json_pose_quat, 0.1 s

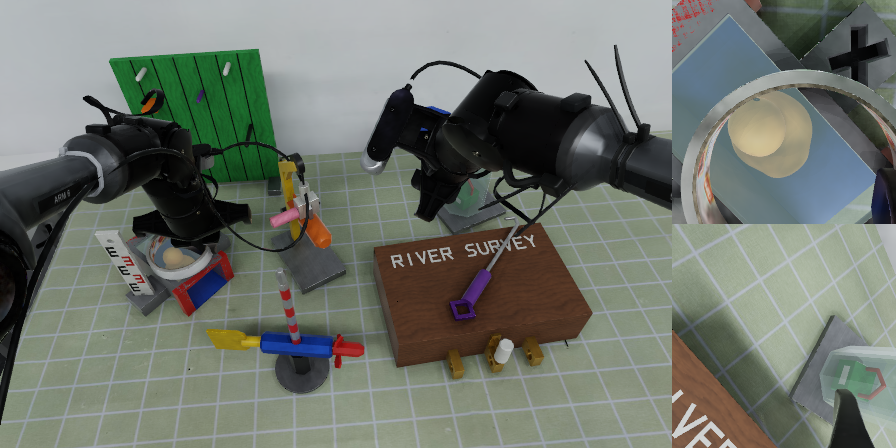R 472 -75 168, 59 5 -81, 73 -46 50, 37. L 443 235 74, 22 2 -97, 10 -100 0, 8. Camera 18 34 588, 66 3 -75, -1 -100 -5
{"right": {"position": [0.472, -0.075, 0.168], "rotation": [0.141, 0.808, 0.502, 0.276], "gripper": 0.037}, "left": {"position": [0.443, 0.235, 0.074], "rotation": [0.003, -0.992, -0.048, -0.113], "gripper": 0.008}}

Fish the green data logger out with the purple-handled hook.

{"right": {"position": [0.449, -0.077, 0.163], "rotation": [0.161, 0.761, 0.586, 0.228], "gripper": 0.038}, "left": {"rotation": [0.003, -0.993, -0.048, -0.112], "gripper": 0.000}}
